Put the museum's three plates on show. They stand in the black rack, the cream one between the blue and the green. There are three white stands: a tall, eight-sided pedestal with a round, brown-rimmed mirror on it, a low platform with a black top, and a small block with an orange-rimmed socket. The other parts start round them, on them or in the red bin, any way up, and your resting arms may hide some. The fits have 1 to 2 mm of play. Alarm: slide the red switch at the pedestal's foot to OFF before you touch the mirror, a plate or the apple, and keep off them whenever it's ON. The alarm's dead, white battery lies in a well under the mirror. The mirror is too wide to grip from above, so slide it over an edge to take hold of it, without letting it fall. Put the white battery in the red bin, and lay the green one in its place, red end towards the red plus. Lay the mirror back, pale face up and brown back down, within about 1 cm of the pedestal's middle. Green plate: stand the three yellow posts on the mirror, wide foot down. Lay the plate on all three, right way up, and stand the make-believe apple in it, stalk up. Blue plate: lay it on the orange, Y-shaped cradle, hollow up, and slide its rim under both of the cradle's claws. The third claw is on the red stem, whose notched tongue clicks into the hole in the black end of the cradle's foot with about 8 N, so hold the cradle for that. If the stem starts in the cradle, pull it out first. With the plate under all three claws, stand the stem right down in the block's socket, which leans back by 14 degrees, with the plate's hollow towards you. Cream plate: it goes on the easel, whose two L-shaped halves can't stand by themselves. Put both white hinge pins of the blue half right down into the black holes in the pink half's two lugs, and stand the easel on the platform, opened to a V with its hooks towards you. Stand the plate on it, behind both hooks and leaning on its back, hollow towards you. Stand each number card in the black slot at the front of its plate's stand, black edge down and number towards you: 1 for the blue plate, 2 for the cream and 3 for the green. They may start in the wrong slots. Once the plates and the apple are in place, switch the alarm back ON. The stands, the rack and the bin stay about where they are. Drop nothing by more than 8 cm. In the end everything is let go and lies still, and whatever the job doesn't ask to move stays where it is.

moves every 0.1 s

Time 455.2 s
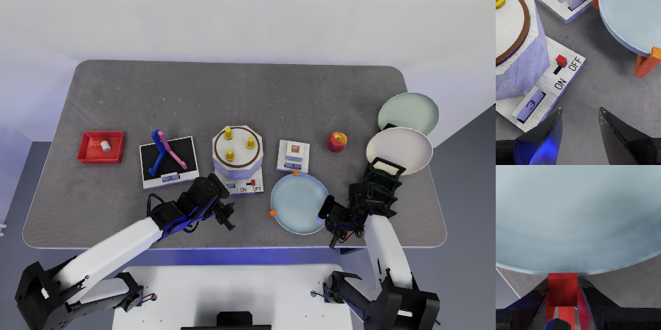C567 R574731292487599511556498583014 L488698308552574542562502421030

R489481514517500523490 L431478501502477498500
R486478530519505519490 L431479500502477498500
R483476544520510515490 L430479499501477498500
R483474554521514513490 L431479499501477498500
R484471558521517512490 L431479498501478499500
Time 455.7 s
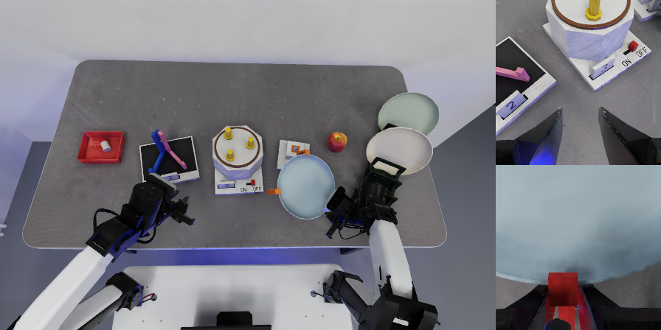C567 R567726306470588536567493574014 L456688307535571561586501449030

R484470558521519511490 L444483497501482499500
R484469557521520511490 L457485497501487499500
R486469554521521510490 L478491498501494499500
R488469552522522510490 L493495498
R489469550522522510490 L500497499
